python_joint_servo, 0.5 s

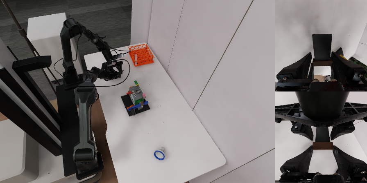R joints 72 145 -112 -55 42 42, 288 227 67, 64 30 -70, 74 -49 47, 61. L joints 12 103 -42 -55 37 7, 313 264 61, 25 -45 -86, 73 -49 47, 60. Camera 134 -627 959, 22 58 -78, 93 -36 0
right.servo_j([1.252, 2.522, -1.962, -0.955, 0.736, 0.733])
right.gripper.move(0.061)
left.servo_j([0.216, 1.798, -0.737, -0.967, 0.647, 0.125])
left.gripper.move(0.060)

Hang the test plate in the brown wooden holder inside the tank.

right.gripper.move(0.021)
left.servo_j([0.264, 1.740, -0.754, -0.886, 0.690, 0.059])
left.gripper.move(0.061)
